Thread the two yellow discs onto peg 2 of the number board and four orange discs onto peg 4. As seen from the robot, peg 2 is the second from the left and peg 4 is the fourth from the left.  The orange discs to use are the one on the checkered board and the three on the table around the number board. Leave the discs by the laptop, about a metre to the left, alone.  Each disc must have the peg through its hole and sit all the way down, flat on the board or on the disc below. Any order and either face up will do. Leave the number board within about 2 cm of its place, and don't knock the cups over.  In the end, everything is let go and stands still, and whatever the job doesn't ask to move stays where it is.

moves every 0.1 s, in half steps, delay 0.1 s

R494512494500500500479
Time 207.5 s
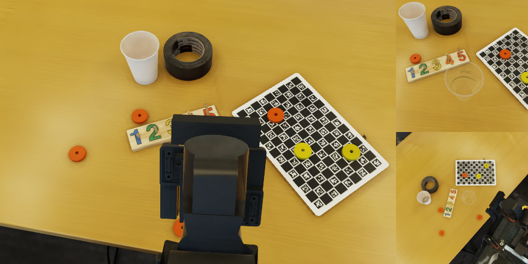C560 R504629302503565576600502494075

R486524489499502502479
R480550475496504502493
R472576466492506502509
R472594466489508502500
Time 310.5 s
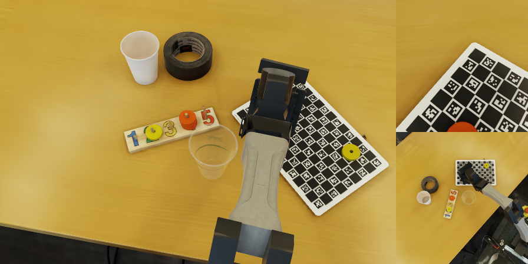C560 R542684368531563571593496464053

R503496499
R503496499
R503496499
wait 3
R503496499
hold
R500496500500500500460
R500496500500500500460
R500496500500500500462
R500496500500500500469
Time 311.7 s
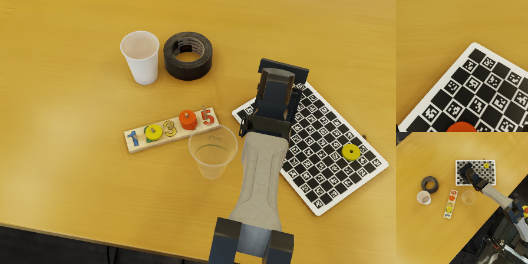C560 R542684368531563571593496464033

R500496500500500500469
R500496500500500500469
R501472503506500499490
R501446503508500498490
R487408506515502498490
R474372507522506495490
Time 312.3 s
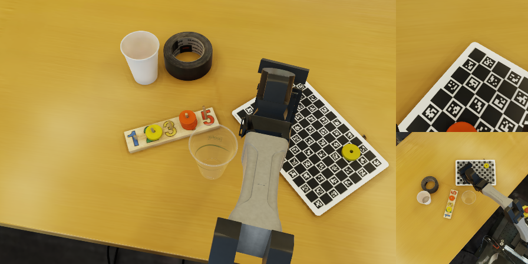C560 R542684367530564571593496464033

R445342512529512495490
R446362513527508496490
R429366511525512497490
R415384503522518500490
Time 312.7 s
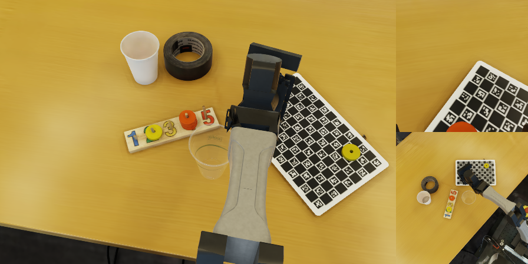C560 R535670368534558574592497461033

R404384498522524500490
R397392501524524499490
R405398501524524499490
R419414496522526500490
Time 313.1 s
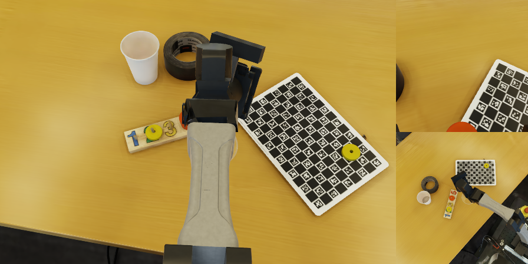C560 R518663368539556573589497454033

R456428498520522499490
R458446499520522499490
R446462499515520498490
R434474496514522497490
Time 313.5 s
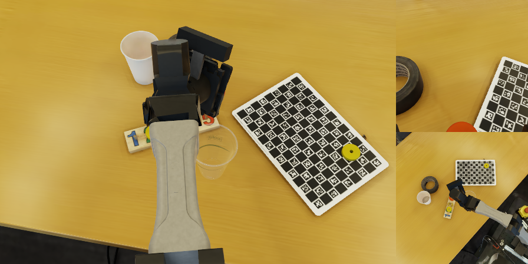C560 R507659366547553571585497447033

R440476504514516500490
R442500505511514498490
R452526505505514496490
R459540505500514496490
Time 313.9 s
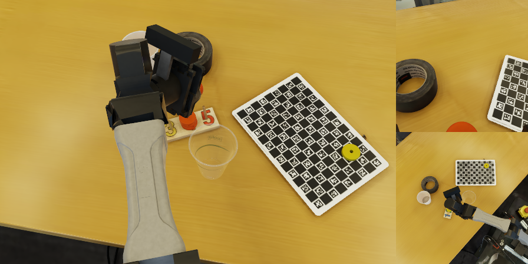C560 R495656365551549571581498442033

R472532506500512496490
R482526510501508498490
R492520512503504499490
R497522512501504498490
